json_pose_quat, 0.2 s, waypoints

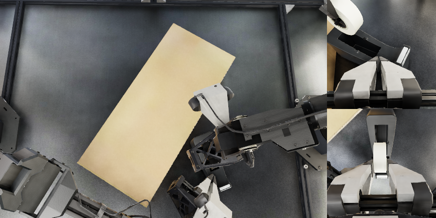R -67 -140 131, -2 1 -100, 36 -93 -1, 19. L -122 -139 52, 72 -49 -50, -63 -75 -17, 0. Camera -159 3 810, 28 -3 -96, -1 -100 3
{"right": {"position": [-0.067, -0.140, 0.131], "rotation": [0.005, -0.983, -0.181, 0.007], "gripper": 0.019}, "left": {"position": [-0.122, -0.139, 0.052], "rotation": [0.098, 0.798, -0.337, 0.490], "gripper": 0.000}}

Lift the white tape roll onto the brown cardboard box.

{"right": {"position": [-0.067, -0.139, 0.133], "rotation": [0.005, -0.984, -0.180, 0.007], "gripper": 0.000}, "left": {"position": [-0.117, -0.137, 0.043], "rotation": [0.086, 0.801, -0.338, 0.487]}}
